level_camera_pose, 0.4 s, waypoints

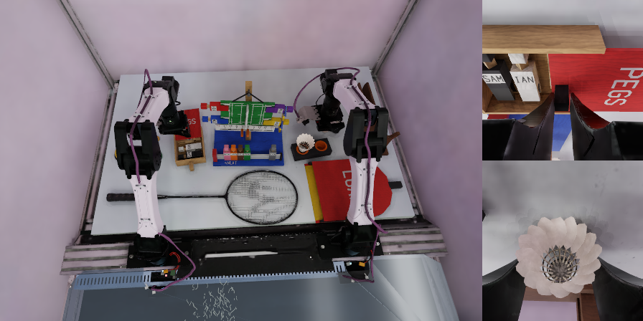R 344 959 664, 3 100 0, -15 0 99, 62. L -222 927 609, 0 100 0, -15 0 99, 14. Camera 978, -1 88 47, 100 2 0
R586740416503600500485500599062 L445732402500600500485500599014

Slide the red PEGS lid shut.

L444736393498600491486508599000
